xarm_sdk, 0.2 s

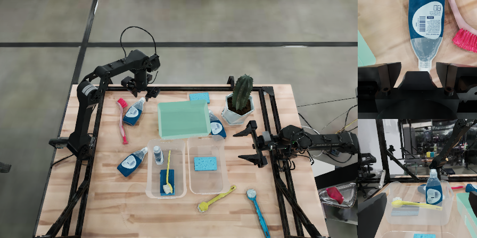R -23 -215 211, -11 99 3, 99 12 -4, 80. L 274 203 72, -23 8 -97, 40 91 -2, 57. Camera -297 13 1043, 42 0 -91, 0 -100 0
right.set_servo_cartesian([-23.4, -214.8, 210.6, -47.8, -87.0, -35.6])
right.set_gripper_position(850)
left.set_servo_cartesian([274.2, 203.4, 72.4, -178.9, -14.0, 155.9])
left.set_gripper_position(604)

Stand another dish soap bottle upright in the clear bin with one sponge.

right.set_servo_cartesian([-23.4, -214.8, 210.5, -47.9, -87.0, -35.4])
left.set_servo_cartesian([277.9, 203.9, 59.8, -179.3, -14.7, 155.9])
left.set_gripper_position(595)
